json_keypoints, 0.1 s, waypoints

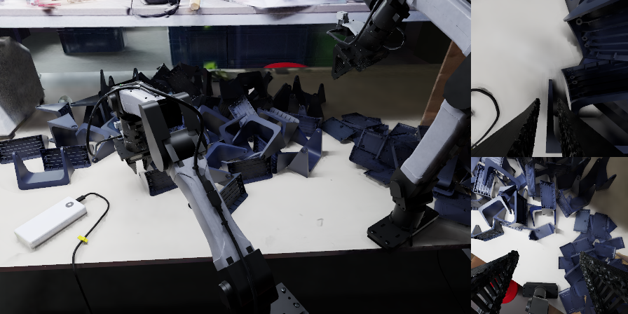R 280 -269 316, 46 2 -89, 2 -100 -1, 94. L 538 239 50, 19 -1 -98, -3 -100 0, 29. Camera -252 432 616, 69 -46 -57, -55 -83 0
{"right": {"points": [224.8, -271.9, 422.2, 278.7, -212.5, 316.3, 281.3, -326.5, 315.0]}, "left": {"points": [515.6, 239.8, 168.1, 537.5, 214.2, 50.4, 539.1, 262.9, 50.1]}}

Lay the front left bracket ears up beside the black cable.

{"left": {"points": [512.0, 240.3, 152.5, 529.9, 214.8, 34.2, 531.5, 262.5, 33.8]}}
